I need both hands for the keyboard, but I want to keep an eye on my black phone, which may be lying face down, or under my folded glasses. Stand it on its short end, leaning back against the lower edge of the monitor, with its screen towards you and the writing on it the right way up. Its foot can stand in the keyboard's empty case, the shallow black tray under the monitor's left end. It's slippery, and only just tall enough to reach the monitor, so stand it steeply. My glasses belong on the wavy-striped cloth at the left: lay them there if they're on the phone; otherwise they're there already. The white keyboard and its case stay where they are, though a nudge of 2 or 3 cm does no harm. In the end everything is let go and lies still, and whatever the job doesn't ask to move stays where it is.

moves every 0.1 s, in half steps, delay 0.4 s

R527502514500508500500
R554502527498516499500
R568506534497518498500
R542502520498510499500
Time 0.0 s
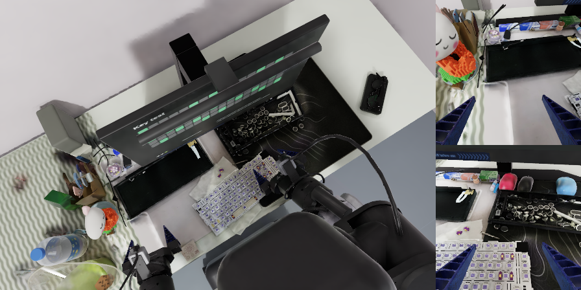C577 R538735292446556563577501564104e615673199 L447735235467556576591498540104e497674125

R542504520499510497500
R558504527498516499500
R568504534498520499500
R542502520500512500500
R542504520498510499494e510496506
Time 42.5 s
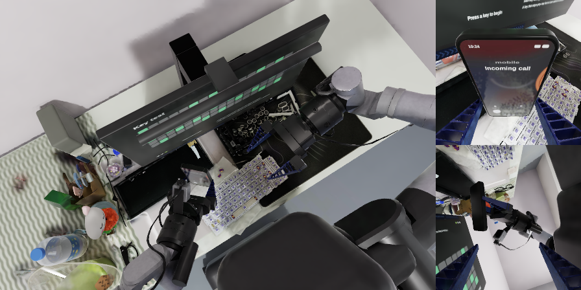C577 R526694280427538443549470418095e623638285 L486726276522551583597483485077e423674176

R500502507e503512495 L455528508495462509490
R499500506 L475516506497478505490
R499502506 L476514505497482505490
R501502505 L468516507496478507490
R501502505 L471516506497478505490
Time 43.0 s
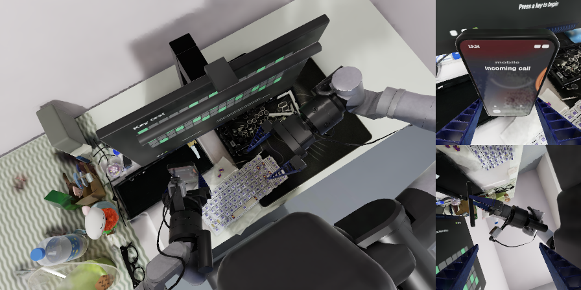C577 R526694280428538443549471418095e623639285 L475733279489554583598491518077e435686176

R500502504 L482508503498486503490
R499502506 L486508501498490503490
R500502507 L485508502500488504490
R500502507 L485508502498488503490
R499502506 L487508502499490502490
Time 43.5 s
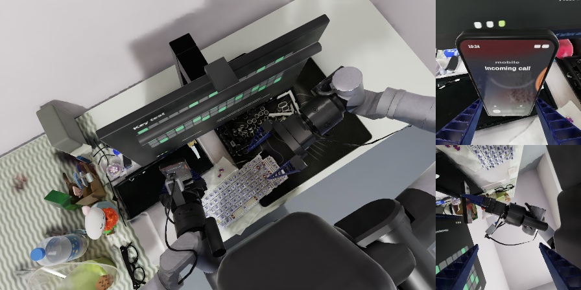C577 R526694280427538443549471418095e623640284 L468736281472556578593496536077e443693180

R500502504 L486506504499490502490
R500502504 L486508501498490503490
R500502504 L486506501500492504490
R499502506 L489504503501494503490
R500502507e502510497 L495502501
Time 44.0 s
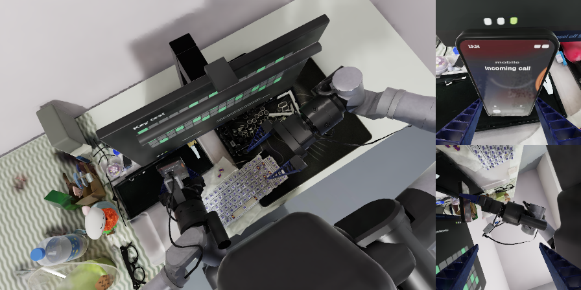C577 R526694280427538443549471418095e623640284 L466738282464556575589498545077e447695182

R500502504e502510497 L496500500
R500500504 L496500500
R500500504
R500502504
R501502503
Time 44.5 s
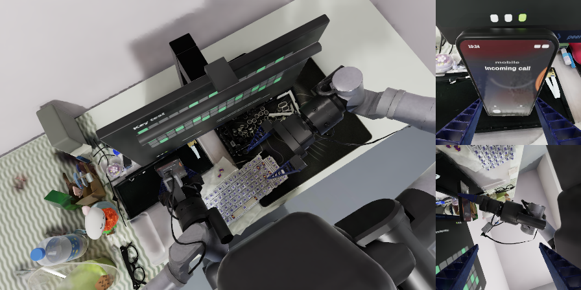C577 R526694280427538443549471418095e623640284 L464739282459556573587500549077e449696183

hold
R500502504
R500500504
R500500504
R500500504
R500500504
R500500504
L496510507
L493516512
L494516515
L497512512
L498510511
L499508509
L500504507
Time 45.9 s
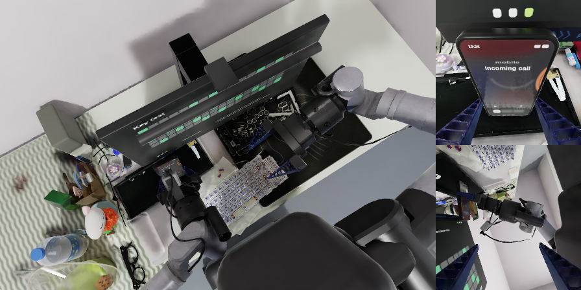C577 R526694280427539443548471418095e624641284 L462741283459555572587500550077e450696183

L501506505
L503508506
L501510505
L501506505
hold
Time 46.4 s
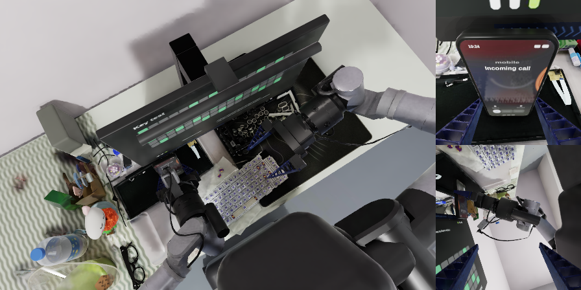C577 R526694281427539443548471418095e624641284 L461744285458555572587501550077e450696184

hold
hold
hold
hold
L503500499498500499520
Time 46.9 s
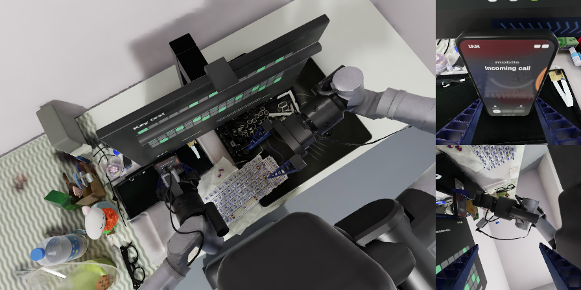C577 R526694281427539444548471418095e624641284 L461745286458555573587500549077e450696185

L503500499498500499520
L503500499500500500517
hold
hold
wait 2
L508482482
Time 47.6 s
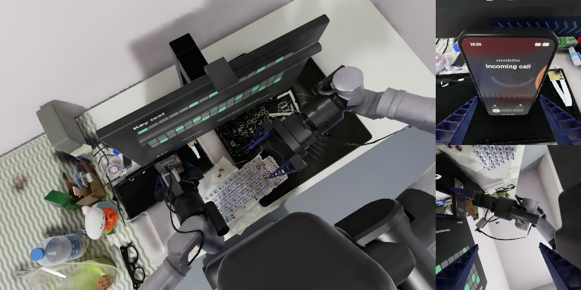C577 R526694281427539444548471418095e624641284 L461745286459555572587500549096e450696185

L519462465
L524454459
L524456459
L516474477
L507492492
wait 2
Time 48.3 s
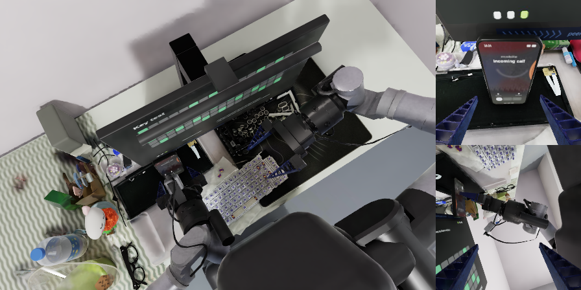C577 R526694281427539444548471418095e624641284 L465738279458555572587500550096e451697181

hold
hold
hold
hold
hold
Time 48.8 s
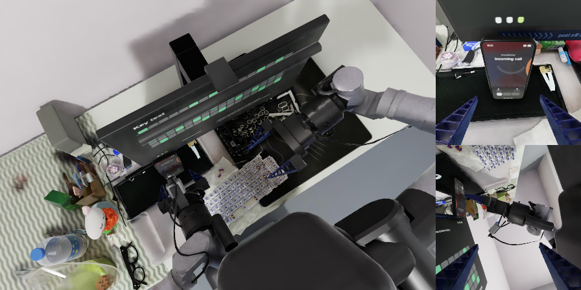C577 R526694281427539444548471418095e624641284 L466736277459555572587500549096e451697180

hold
hold
hold
hold
hold
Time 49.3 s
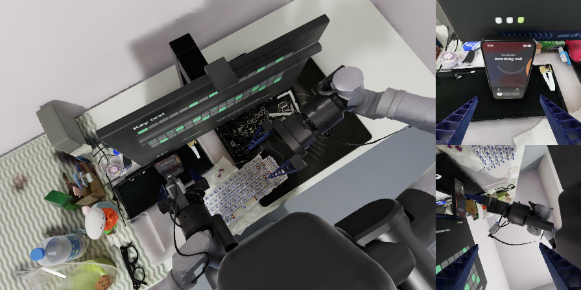C577 R526694281427539444548471418095e624641284 L466736277459555572587500549096e451697180

hold
hold
hold
hold
hold
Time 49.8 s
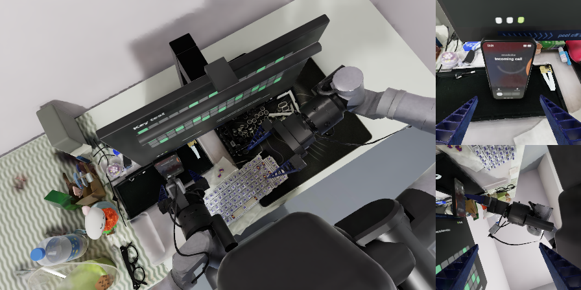C577 R526694281427539444548471418095e624641284 L466736277459555572587500549096e451697180

done
